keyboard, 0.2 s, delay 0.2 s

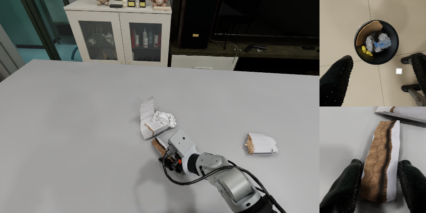R 37 440 236, -61 58 53, 66 1 75, 39. L -358 511 -223, -33 94 6, 15 -1 99, 65. Camera 451, 2 70 72, 100 -3 0

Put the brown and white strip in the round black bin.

R> x39 L> a8 r9 w5 i1 e2 j2
